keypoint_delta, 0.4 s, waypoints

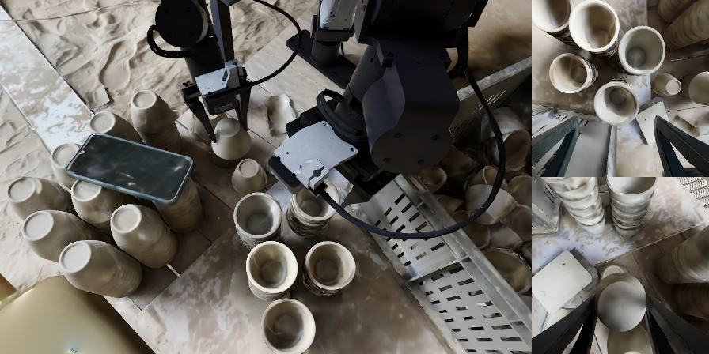R -61 460 323, 27 77 -58, -90 0 -43, 54. L 79 391 195, -21 96 -18, -66 -1 75, 83. Camera 574, 0 89 45, 100 0 0

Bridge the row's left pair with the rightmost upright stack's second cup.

R503511499497504504505504507 L500502500498499505504500499
